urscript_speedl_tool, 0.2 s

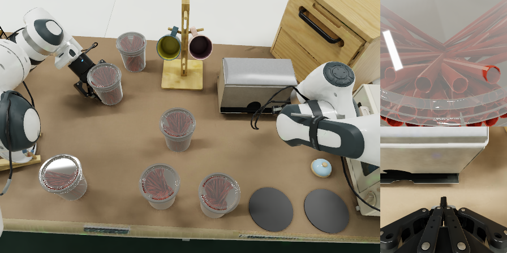R 344 787 533, 0 95 30, 100 0 1, 0. L -274 841 662, 61 72 -35, -54 4 -84, 83. Camera 857, 3 85 53, 100 -4 0

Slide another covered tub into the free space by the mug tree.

speedl(in_tool([0.000, 0.000, 0.000, 0.00, 0.00, 0.00]), a=5) # right
rq_move(255) # right
speedl(in_tool([-0.067, -0.024, -0.068, 0.37, 0.02, -0.36]), a=5) # left
rq_move(130) # left
